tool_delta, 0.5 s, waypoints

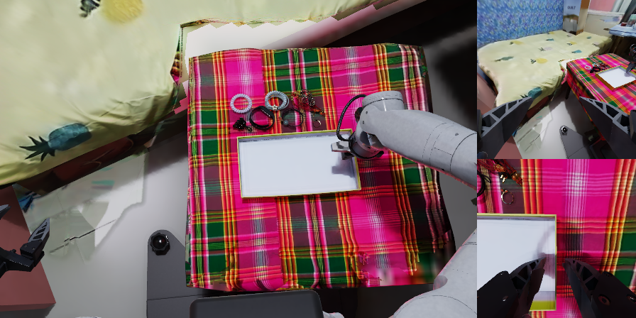R 285 1136 322, 0 100 1, 100 0 7, 33. L -401 908 140, 27 57 78, 95 -3 -31, 79. Camera 1169, 0 96 27, 100 0 0

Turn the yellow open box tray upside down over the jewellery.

R500500513500500500467
